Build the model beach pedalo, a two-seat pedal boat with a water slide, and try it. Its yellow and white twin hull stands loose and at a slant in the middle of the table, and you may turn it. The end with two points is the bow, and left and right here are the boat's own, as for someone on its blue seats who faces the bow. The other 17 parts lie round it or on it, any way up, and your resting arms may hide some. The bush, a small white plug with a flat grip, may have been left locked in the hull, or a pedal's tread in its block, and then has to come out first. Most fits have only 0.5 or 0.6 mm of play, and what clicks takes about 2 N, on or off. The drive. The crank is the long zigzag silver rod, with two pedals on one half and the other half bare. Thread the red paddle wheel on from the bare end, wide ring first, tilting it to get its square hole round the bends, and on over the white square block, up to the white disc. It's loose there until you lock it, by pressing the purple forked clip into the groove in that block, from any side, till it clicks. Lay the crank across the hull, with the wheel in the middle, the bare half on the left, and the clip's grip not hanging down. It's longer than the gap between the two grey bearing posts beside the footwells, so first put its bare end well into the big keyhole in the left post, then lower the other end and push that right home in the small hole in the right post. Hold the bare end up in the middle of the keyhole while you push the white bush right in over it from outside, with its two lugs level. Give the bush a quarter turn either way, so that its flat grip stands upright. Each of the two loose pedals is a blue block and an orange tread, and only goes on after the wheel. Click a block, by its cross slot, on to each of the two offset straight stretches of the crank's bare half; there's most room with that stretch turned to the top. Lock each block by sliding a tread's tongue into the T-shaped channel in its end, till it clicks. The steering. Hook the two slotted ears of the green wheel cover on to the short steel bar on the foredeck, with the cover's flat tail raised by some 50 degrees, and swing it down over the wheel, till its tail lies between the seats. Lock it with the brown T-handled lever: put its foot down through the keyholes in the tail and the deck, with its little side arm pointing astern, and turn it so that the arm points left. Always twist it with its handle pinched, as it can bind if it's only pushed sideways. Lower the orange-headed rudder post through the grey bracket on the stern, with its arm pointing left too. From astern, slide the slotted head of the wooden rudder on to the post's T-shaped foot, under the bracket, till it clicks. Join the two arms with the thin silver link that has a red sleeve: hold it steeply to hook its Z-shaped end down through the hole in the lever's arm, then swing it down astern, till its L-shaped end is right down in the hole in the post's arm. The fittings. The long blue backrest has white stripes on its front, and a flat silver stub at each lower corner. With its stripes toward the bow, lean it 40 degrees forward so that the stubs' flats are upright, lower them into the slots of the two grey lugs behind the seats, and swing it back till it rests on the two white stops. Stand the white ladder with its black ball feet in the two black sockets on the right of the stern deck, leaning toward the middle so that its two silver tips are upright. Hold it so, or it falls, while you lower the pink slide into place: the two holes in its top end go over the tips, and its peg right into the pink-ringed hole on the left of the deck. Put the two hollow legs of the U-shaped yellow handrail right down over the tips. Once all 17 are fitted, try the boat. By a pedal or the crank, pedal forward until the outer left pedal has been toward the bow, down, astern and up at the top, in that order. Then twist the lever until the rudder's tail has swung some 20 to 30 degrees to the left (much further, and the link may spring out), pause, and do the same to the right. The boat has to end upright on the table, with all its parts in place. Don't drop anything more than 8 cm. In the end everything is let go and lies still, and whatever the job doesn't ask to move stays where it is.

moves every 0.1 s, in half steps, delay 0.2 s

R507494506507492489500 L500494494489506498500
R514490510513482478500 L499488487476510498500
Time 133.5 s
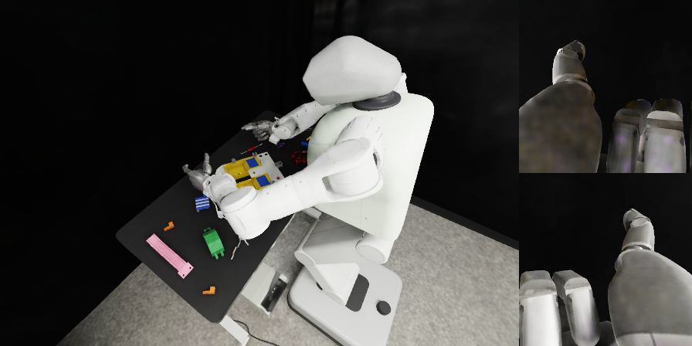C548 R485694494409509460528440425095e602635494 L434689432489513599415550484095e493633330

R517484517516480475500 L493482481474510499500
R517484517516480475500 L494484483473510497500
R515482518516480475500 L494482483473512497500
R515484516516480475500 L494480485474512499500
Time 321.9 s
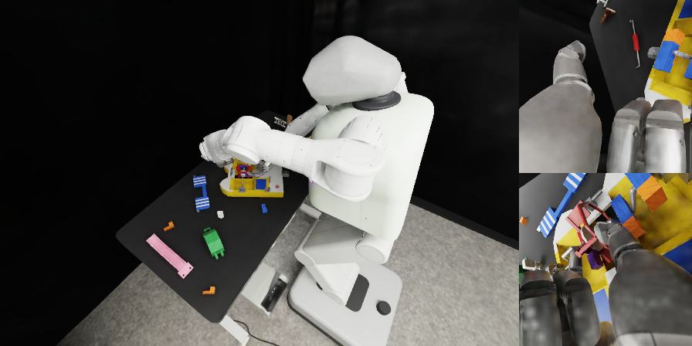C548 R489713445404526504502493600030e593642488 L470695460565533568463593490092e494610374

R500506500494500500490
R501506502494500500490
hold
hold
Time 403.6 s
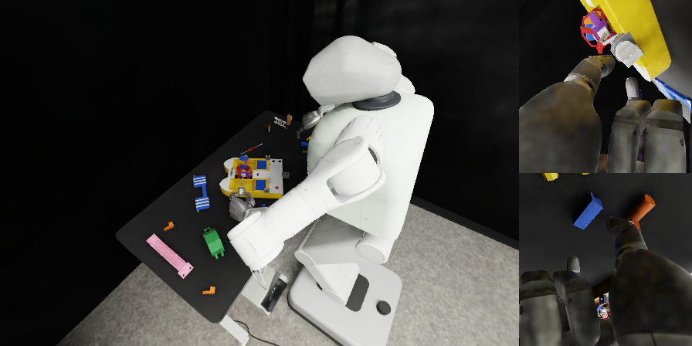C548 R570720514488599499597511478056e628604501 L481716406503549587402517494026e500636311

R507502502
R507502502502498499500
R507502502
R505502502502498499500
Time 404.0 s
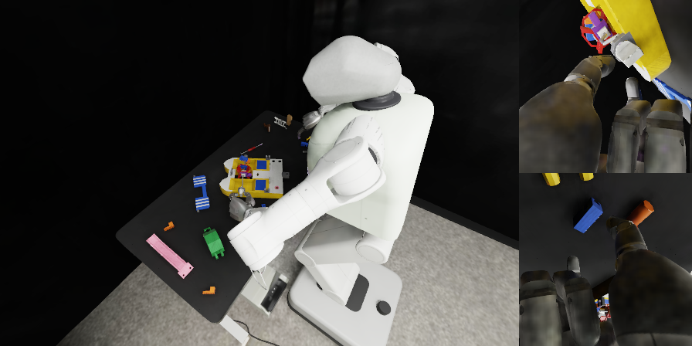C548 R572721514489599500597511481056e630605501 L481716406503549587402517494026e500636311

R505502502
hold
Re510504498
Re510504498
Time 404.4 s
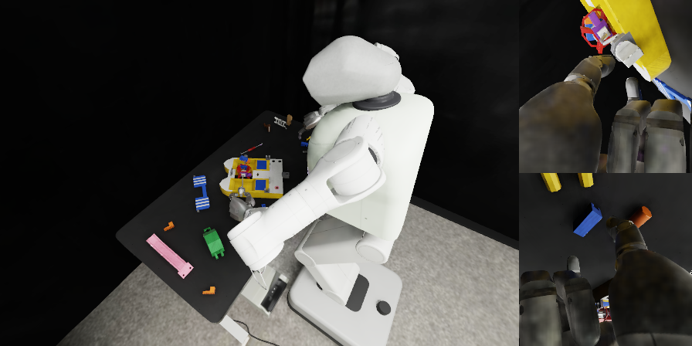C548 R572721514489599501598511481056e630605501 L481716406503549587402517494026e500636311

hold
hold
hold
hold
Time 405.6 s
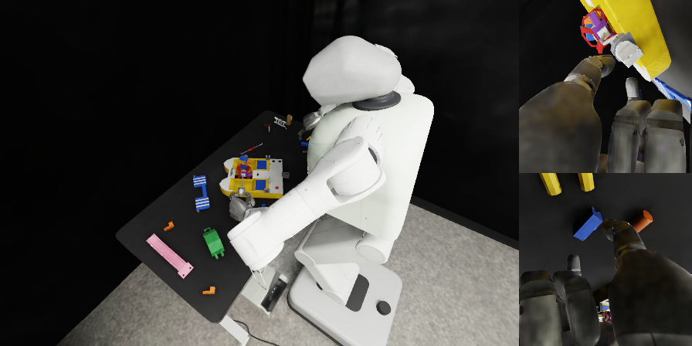C548 R572723515490600501598510482047e629606501 L481716406503549587402517494026e500636311

R498512501500498500500
R500510500
R499510498e504510499
R498508501502500499500e506510498
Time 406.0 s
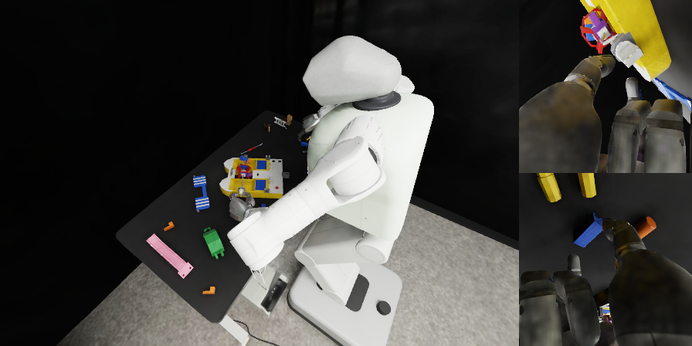C548 R572726515490600501598510484047e626608501 L481716406503549587402517494026e500636311

R502510499
R498506501
R498506501
R498506501
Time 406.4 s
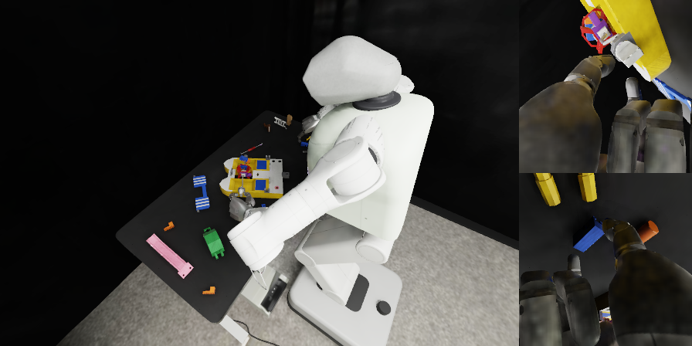C548 R572727515491600502598509484047e626609501 L481716406503549587402517494026e500636311

R500506500
R498506501e507510497
R498506501e508510499
R504508499
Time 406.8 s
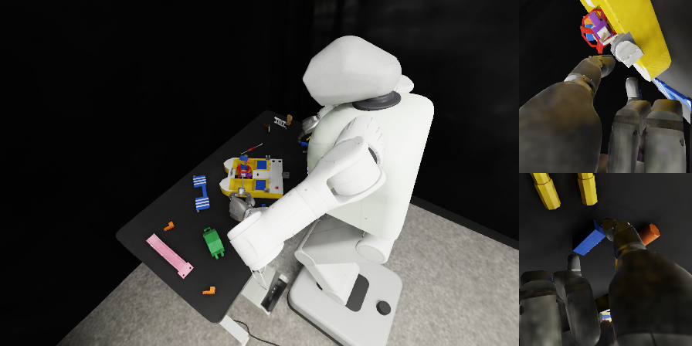C548 R572729515491600502598510484047e625610501 L481716406503549587402517494026e500636311

R499506498
R498506501
R498506501500500500493
R498504501500500500493
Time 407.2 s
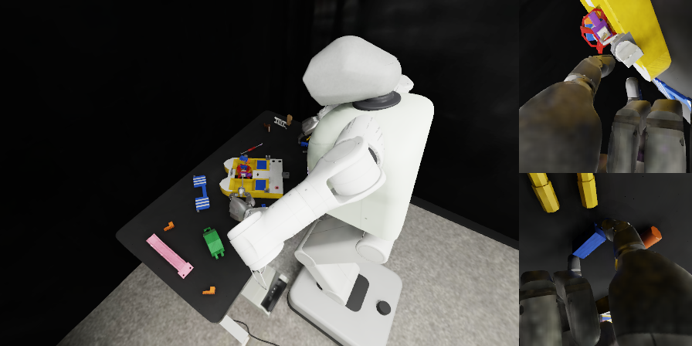C548 R572730515491600502598509484047e625612501 L481716406503549587402517494026e500636311

hold
Re510506498
Re510504498
R504502499
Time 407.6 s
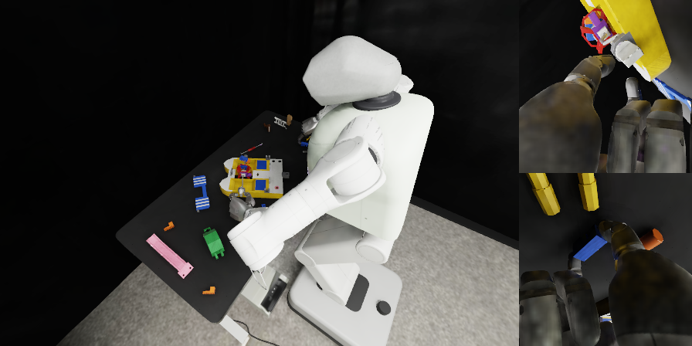C548 R571731515491600502598510484040e624613501 L481716406503549587402517494026e500636311

hold
hold
hold
hold
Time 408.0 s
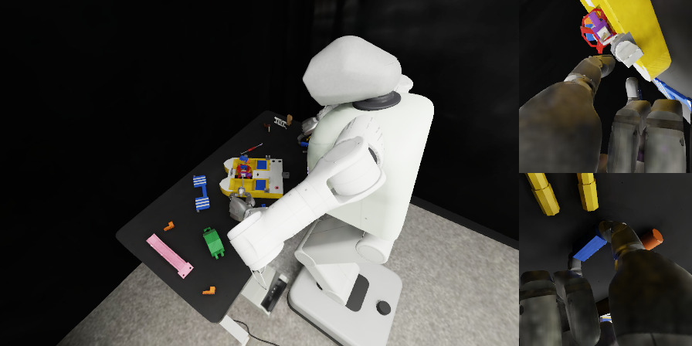C548 R572731515491600502598509484040e625613501 L481716406503549587402517494026e500636311

R500500500499500498492
R500500500500500500492
hold
hold
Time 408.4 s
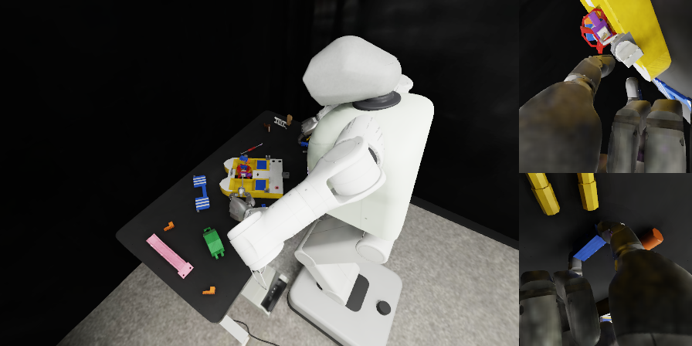C548 R572731515491600502598509484036e625613501 L481716406503549587402517494026e500636311

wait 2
R500496500
R500494500
R500488500499500498490
R502482499499498498490
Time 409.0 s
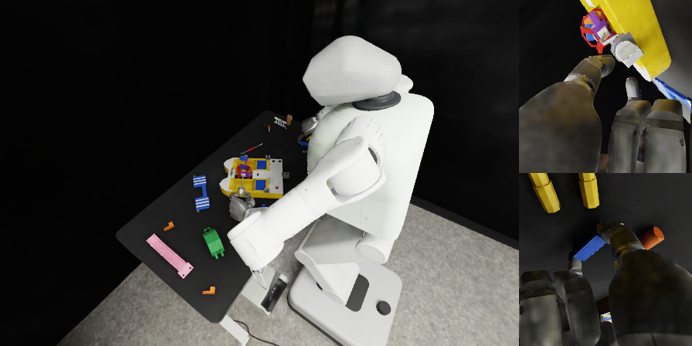C548 R571730515491600502598510484036e626612501 L481716406503549587402517494026e500636311

R501476502500500500490
R501472502
R500484500
R500496500
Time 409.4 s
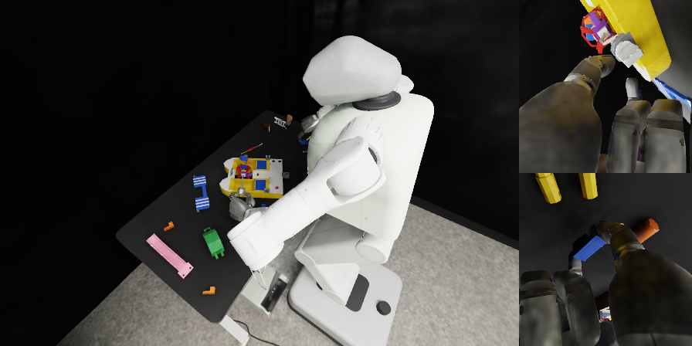C548 R572726515492600502598509484036e629610501 L481716406503549587402517494026e500636311

hold
hold
hold
R493494494 L502496499502500499540
R484488487 L504490499502500499540
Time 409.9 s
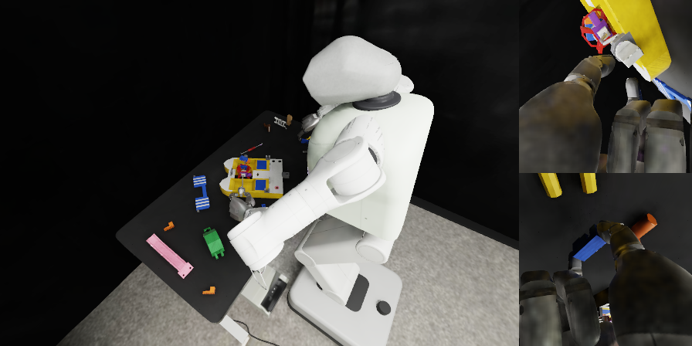C548 R571725514491600502598509484036e631609500 L481716406503549587402517494026e500636311

R480486486 L504488499502500499540
R482486486500498500490 L504488499502500499531
R482484486 L504488499502500499520e514504480
R482484486 L504486499504500499507e515504477
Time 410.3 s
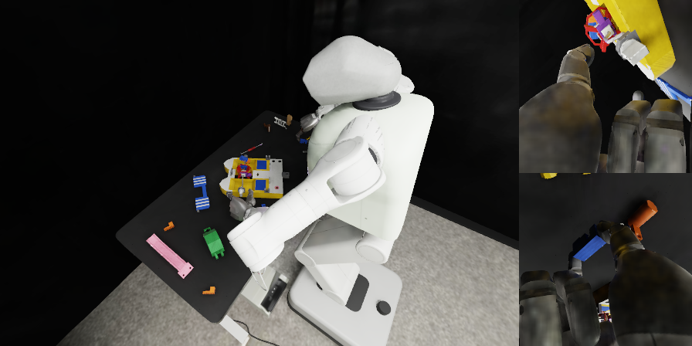C548 R568723512492600502598508484036e632608500 L482714405503548588402517494080e500635310

R482486486 L506492493
R482486486 L503490497
R482486486 L505490507503502497500
R480486486500498500490 L506490517
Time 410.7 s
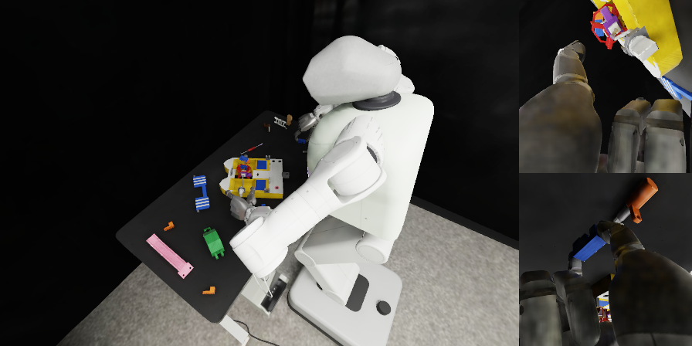C548 R564719508492600502598508485036e633607500 L483711405504546589402518495092e502635307

R479486484 L509490522506502498500e510514498
R481486484 L509490522506502498500e512518498
R481486484 L511496517503500497500
R479486484 L508492521505500496500
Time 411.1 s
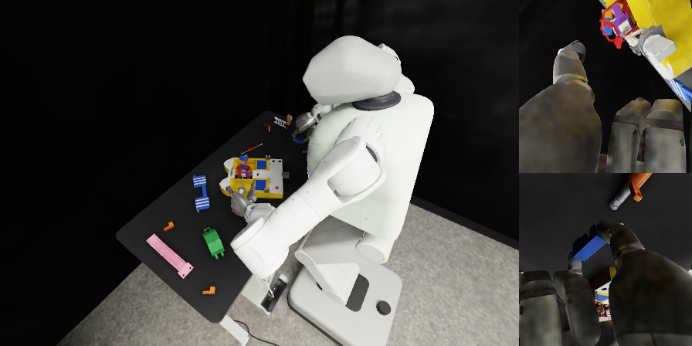C548 R560716505492600501599508486036e633606500 L484709409506543590402521497092e503636307

R479486484 L508490521
R482488486499498498490 L510492520504502499500
R482490486e484490504 L508492521506502498500e509516501
R478490483 L508492521505502496500e513518499
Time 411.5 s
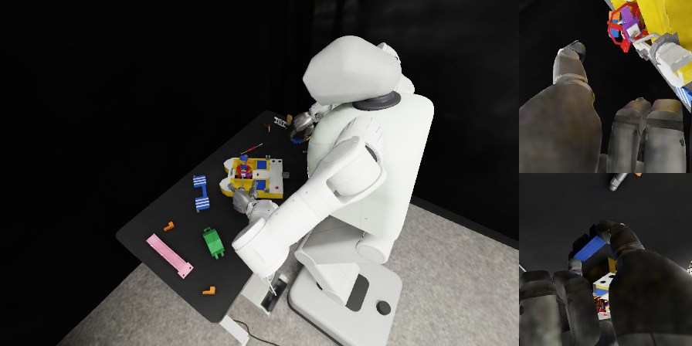C548 R557714501493600501599507486036e632605500 L486707413507540591403522498092e503638308

R478488483 L512494519503502497500
R478490483 L510492522504502499500
R478490483 L509490522506500498500
R480490482 L506490521506500498500
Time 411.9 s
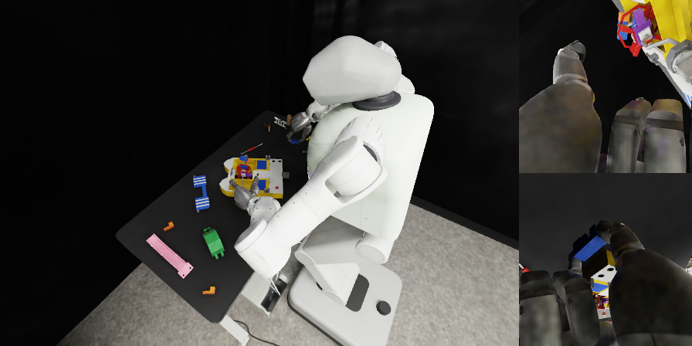C548 R552712498493600501599507486036e629604501 L488705418509537592403524500092e504641309

R478490483500498500490 L508492521505502496500
R481490484 L507492519e513516499
R481492484 L504494511e515516494
R478494483 L504502500
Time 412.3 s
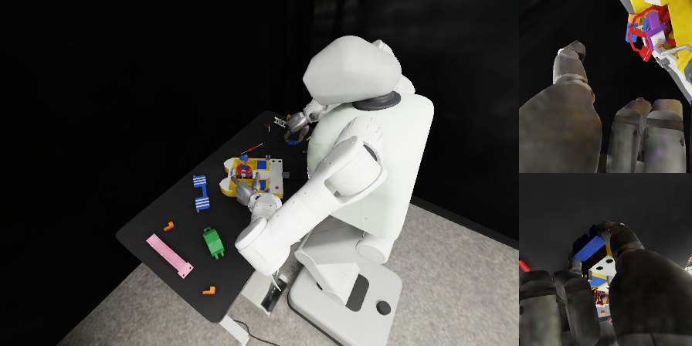C548 R549710494493600501599507487036e627603501 L489703421510534594403526501092e505642310

R478494481499498498490
R478494483
R478496483
R480496480 Le512510493
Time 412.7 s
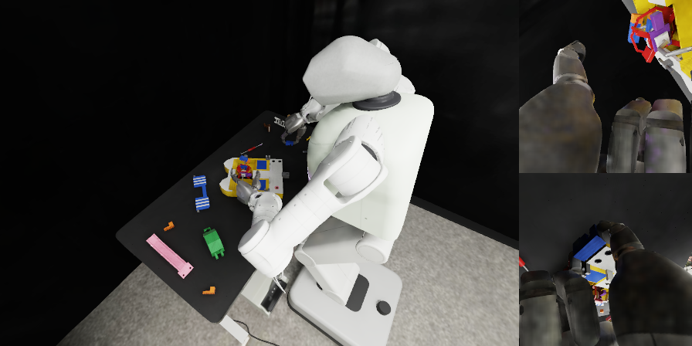C548 R544708490494600501599506488036e623603502 L489703422510534594404526501092e507644309

R480496480 Le516512492
R480496482e473490502 L502504499
R480496482e470490501
R478494483500498500490
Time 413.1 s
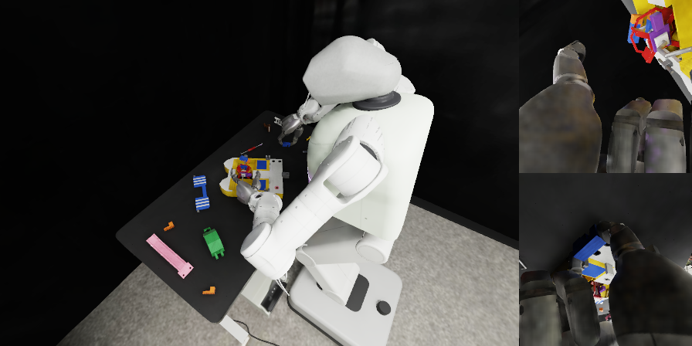C548 R540708487494600501599506488036e619602502 L490703422511534594404527502092e508645309

R478494483
R478496481 Le516512492
R478496481499500498490 Le518514491
R480496480 L504504499
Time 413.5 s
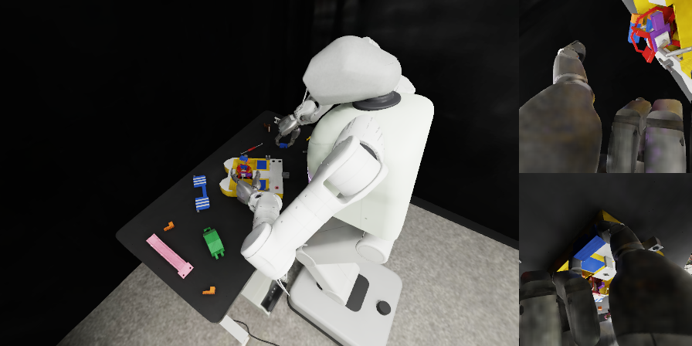C548 R536707483494600501599506489036e614601502 L489703422510534594403526501092e508645309

R480496480
R480498482500498500490
R480498482
R480496482
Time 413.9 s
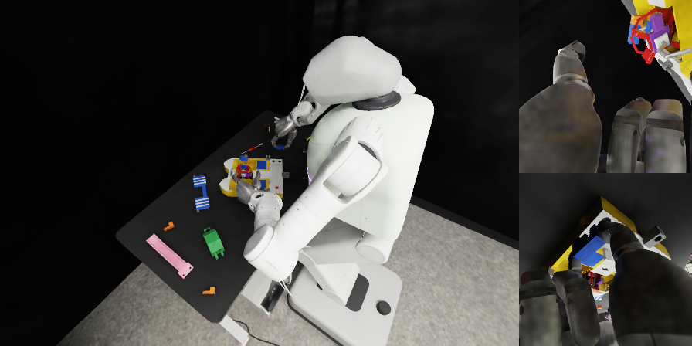C548 R531706479494600501599506489036e609601502 L490703422511534594404526501092e510647308

R480496482499500498490 Le516512492
R478496481 Le518514491
R478496481
R480496480500498500490
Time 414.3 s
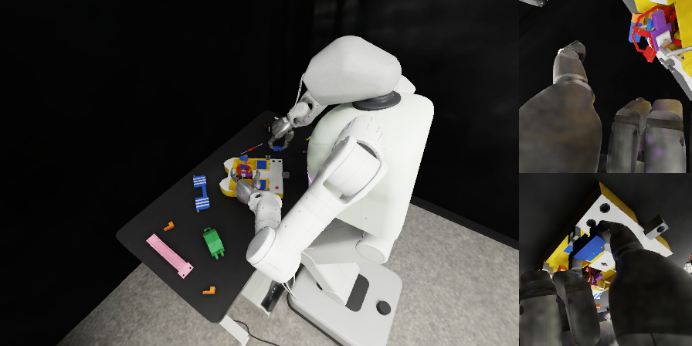C548 R526705475495600501599505490036e604600501 L490703422511534594404527501092e512648307

R480496482e469492492
R481498484e469492492
R478496483502498499490
R478496481 Le517512494
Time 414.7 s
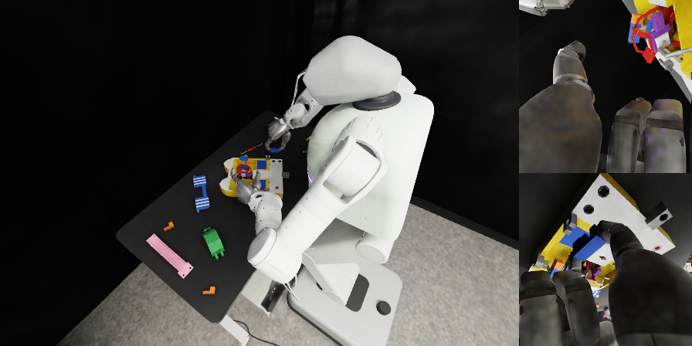C548 R522704471495600501599505491036e599600500 L490703422510534594404526501092e513649307

R478496481 Le519512493
R480496480
R480496480
R478496483499500498490
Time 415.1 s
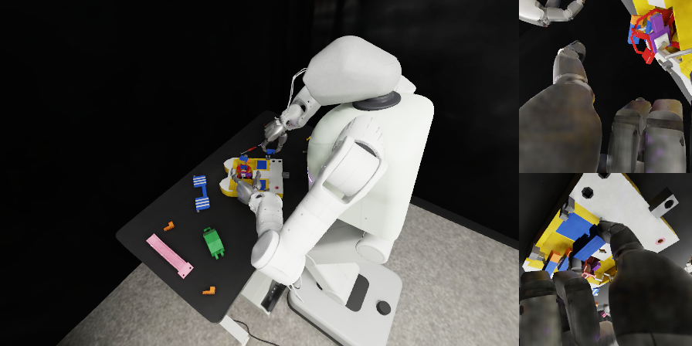C548 R517703467496600501600505491036e594599499 L490703422511534594404527502092e514650306

R478498483
R480498482
R482498481499498498490 Le516510496
R480498480 Le518512495
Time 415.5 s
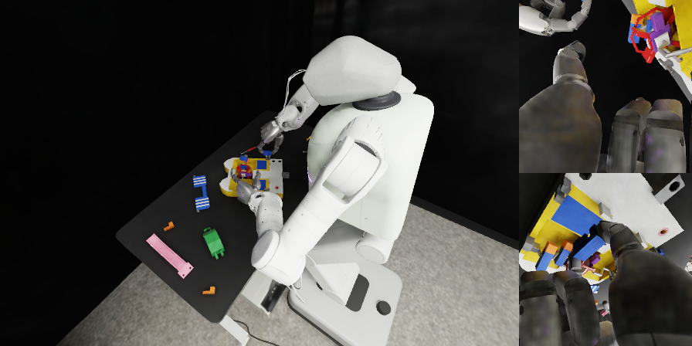C548 R513703464496600501600504491036e589600497 L490703422510534594404526501093e515650306

R480498480
R480498480
R478498481
R478498481
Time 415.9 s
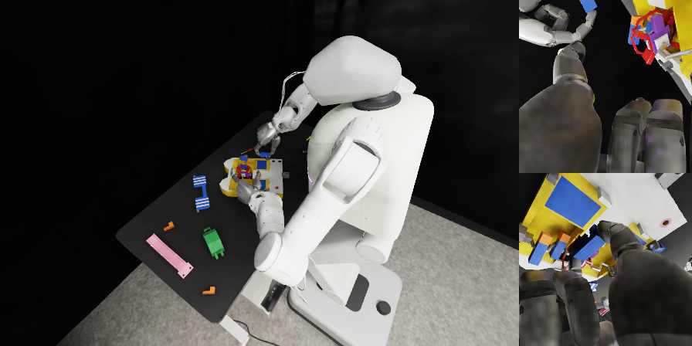C548 R509702460497600501600503492036e585600495 L490703422511534594404527502093e516651305

R480498480499498498490
R480498482e475494486 Le514510497
R480500482e473494485 Le516510496
R480502480
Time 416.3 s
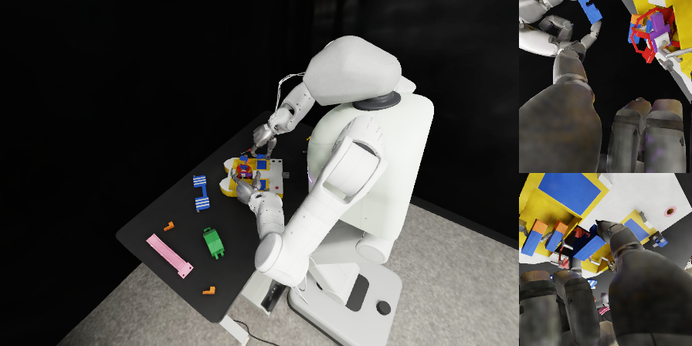C548 R504702456498600501600502493036e581601493 L489703422510534594403526501093e517651305

R480502480
R480504480
R480504480500498500490
R480504480
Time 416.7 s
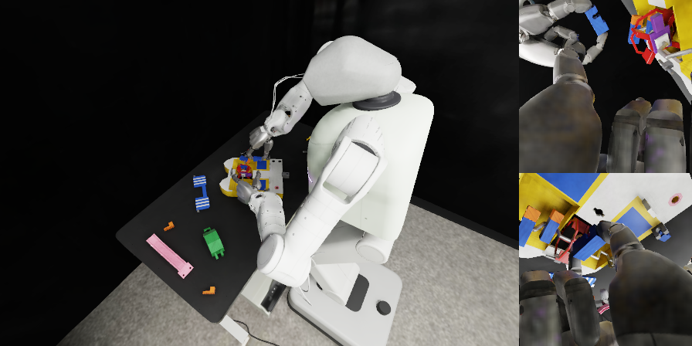C548 R500702452498600501600502493036e576601490 L490703422510534594404526501093e518652305

R480504480
R480504482
R480504482 Le514508497
R480506480499498498490 Le514510497
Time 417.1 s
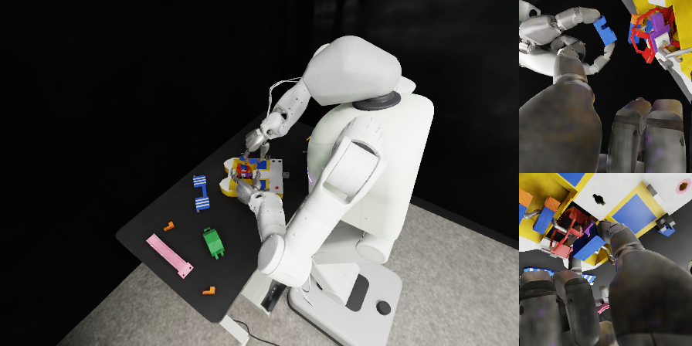C548 R496703449498600501600503494036e572603488 L490703422511534594404526501093e519652305

R480508480
R481508479
R481508479e474502478
R480508480e474500478
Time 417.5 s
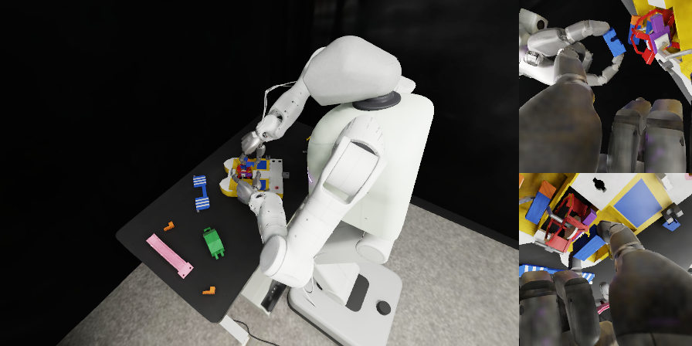C548 R492704445498600501600502495036e568604485 L490703422511534594404527502093e520653304

R480506482
R485506482499498498490
R489504487
R491506488
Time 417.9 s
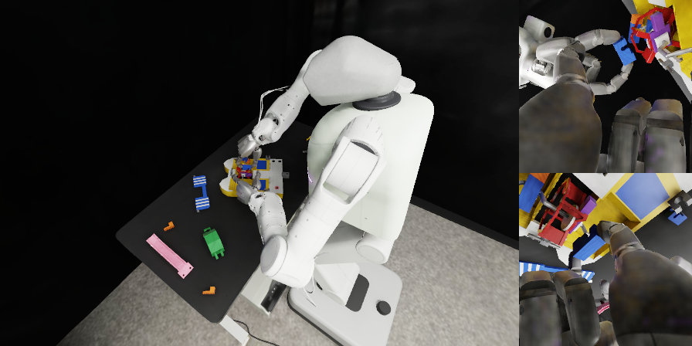C548 R487706442499600501600501495036e564606480 L490703422511534594404526501093e520654304

R492510490 Le512508498
R492512490 Le512508498
R493512492
R493510492
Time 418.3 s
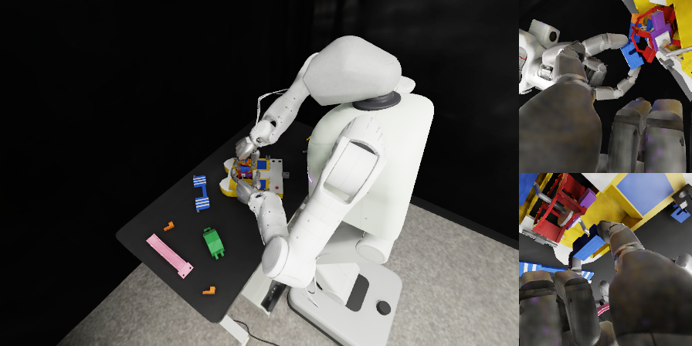C548 R485707440499600501600501496036e562607479 L489703422511534594403526501093e521654304

R495508491
R495508491
R495506493
R495506493
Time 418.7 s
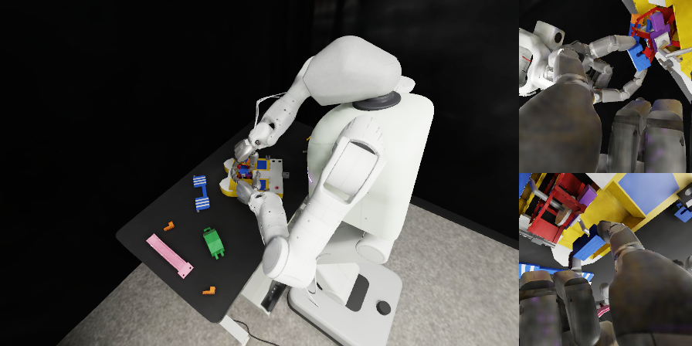C548 R484709439499600501600501496036e561609477 L490703422510534594404526501093e522654304

R495506493
R496504495
R496504495
R496504495
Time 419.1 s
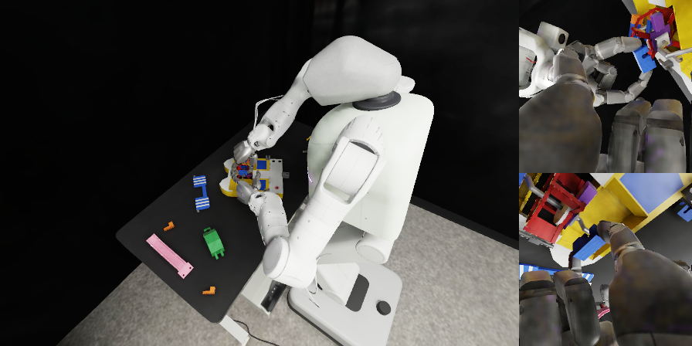C548 R483711438499600501600501496036e560610476 L490703422511534594404526501093e522654304

R496504495
R496504495 Le510506498
R498506494 Le510506498
R498506494
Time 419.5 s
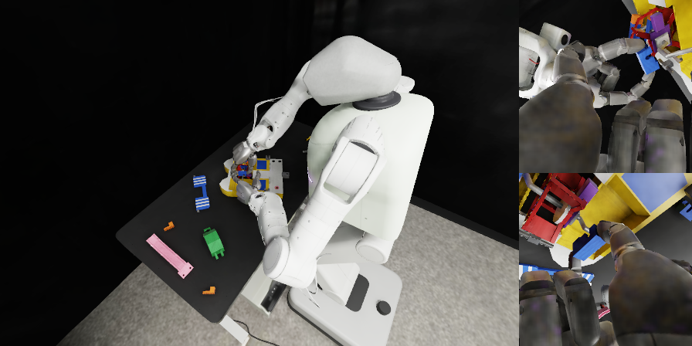C548 R482711437499600501600501496036e559611475 L489703422510534594403526501093e522655304

R496504495
R496504495e503516501
R496504495e505518502
R499504498
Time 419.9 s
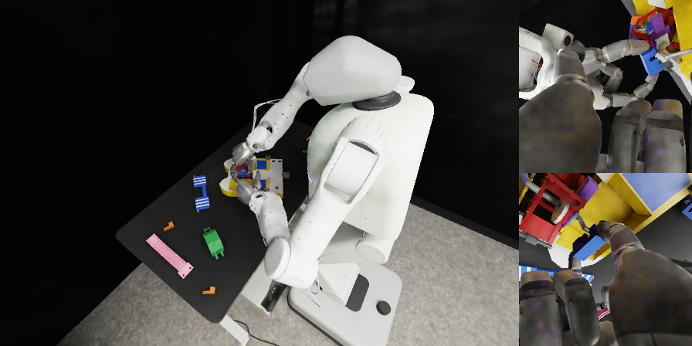C548 R482712437499600501600501496036e559612474 L490703422511534594404526501093e523655304

hold
hold
hold
R497502499497498499490
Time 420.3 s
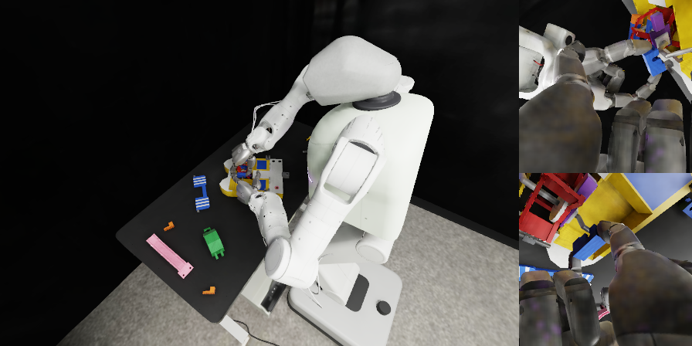C548 R481713436499600501600501496036e559614475 L490703422511534594404526501093e523655304

R496504500
hold
hold
hold
hold
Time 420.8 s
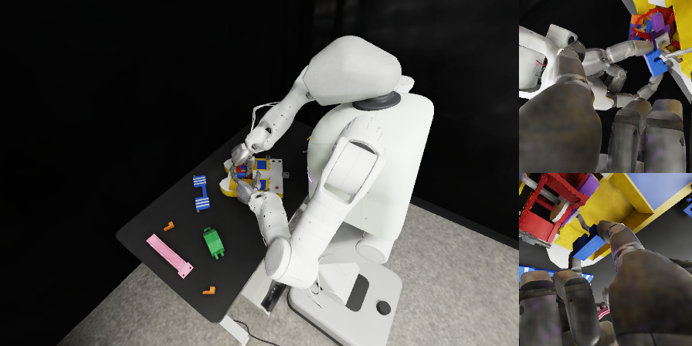C548 R481713436500600500600500497036e559615474 L490703422511534594404526501093e523655304

hold
R500502500498498501490
R500506500
R498508501
R500506500
R500506500
R500506500
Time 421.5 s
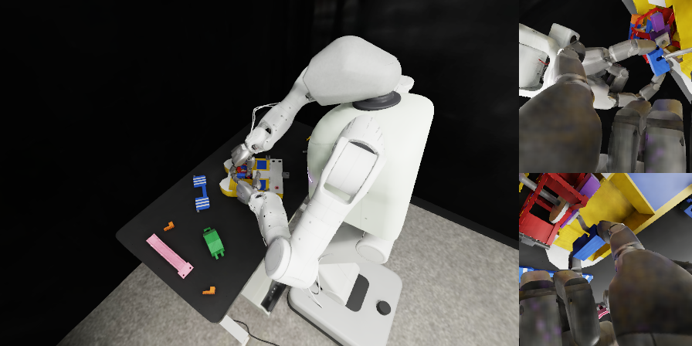C548 R481714436499600499600501497036e559616474 L490703422511534594404526501093e523655304

R500508500
R500506500
R500506500e506514504
R500508500e506516504
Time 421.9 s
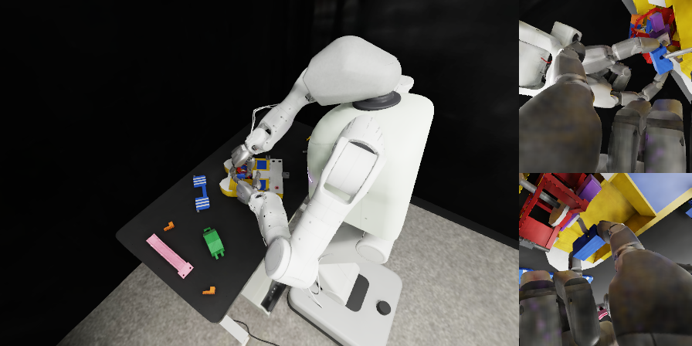C548 R481716436499600499600501497036e559617474 L490703422511534594404526501093e523655304

R501508502
R500506500
hold
hold
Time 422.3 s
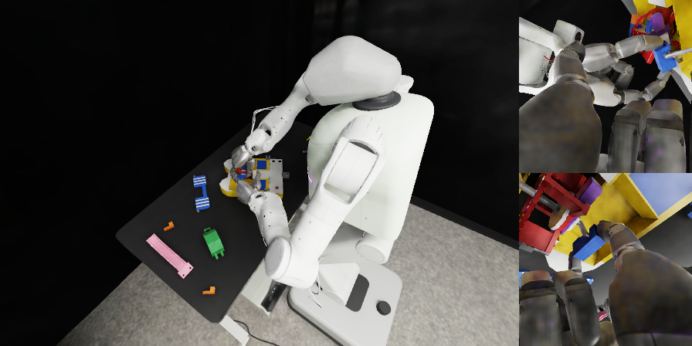C548 R480717436499600499600501497036e560619474 L490703422511534594404526501093e523655304

hold
hold
hold
hold
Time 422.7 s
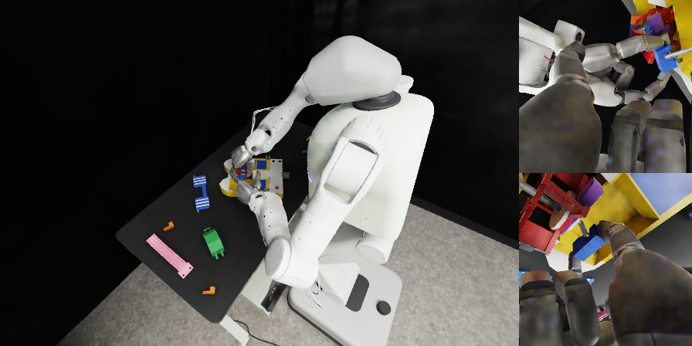C548 R480717436499600499600501497036e560619474 L490703422511534594404526501093e523655304

hold
R502502499501500502518
R502502499501500502518
R500500500500500500510
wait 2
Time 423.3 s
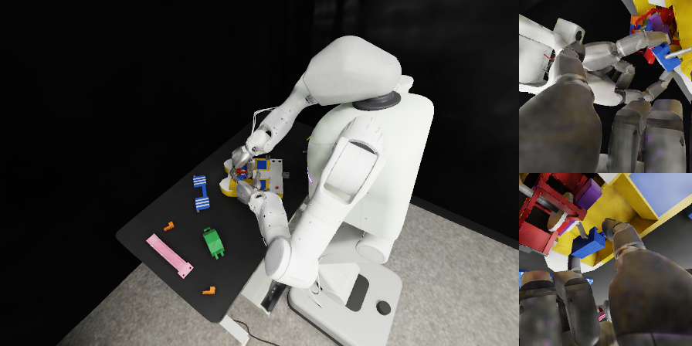C548 R481717436499600499600501497047e560619474 L490703422511534594404526501093e523655304

hold
hold
hold
hold
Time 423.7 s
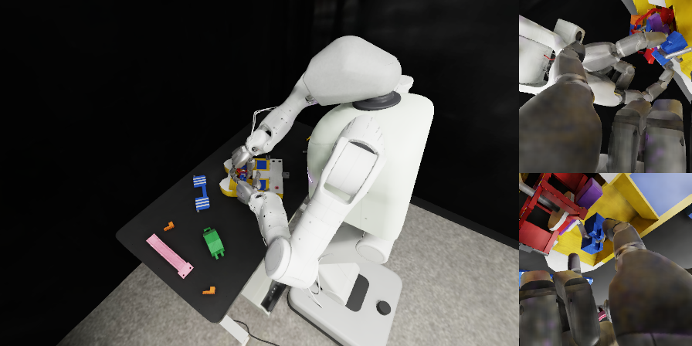C548 R481717436499600499600501497047e560619474 L490703422511534594404526501093e523655304

hold
R500488500
R500476500
R501474502
R501474502
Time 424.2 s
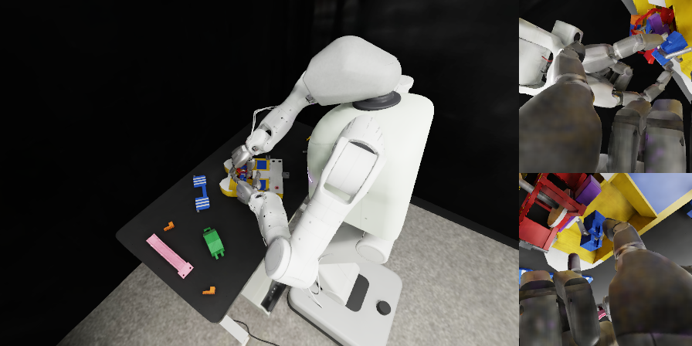C548 R481715436498600499600502497047e560617475 L490703422511534594404526501093e523655304

R501472502
R499472503
R499484503
R500496500
